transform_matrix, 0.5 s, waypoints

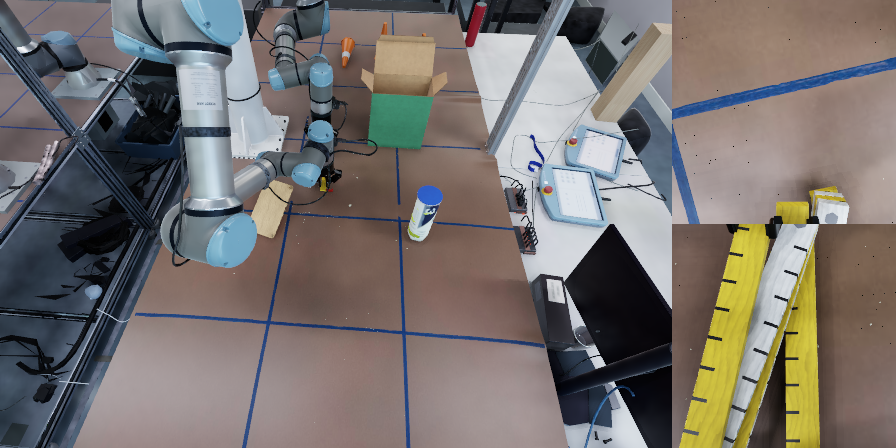R 314 -267 20, -2 19 -98, 100 -1 -3, 22. L 290 -104 49, -3 -9 -100, 97 -23 -1, 21. Camera 421 -1128 995, -4 57 -82, 100 7 0
right matrix: 0.019 1.000 -0.025 0.314 0.982 -0.014 0.187 -0.267 0.187 -0.028 -0.982 0.020; gripper: 0.022
left matrix: 0.230 0.973 -0.026 0.290 0.969 -0.231 -0.089 -0.104 -0.093 -0.005 -0.996 0.049; gripper: 0.021

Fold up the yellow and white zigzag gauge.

right matrix: -0.062 0.997 -0.039 0.313 0.980 0.068 0.189 -0.264 0.191 -0.026 -0.981 0.020; gripper: 0.000
left matrix: 0.166 0.986 -0.012 0.290 0.982 -0.167 -0.091 -0.107 -0.091 0.004 -0.996 0.050; gripper: 0.000
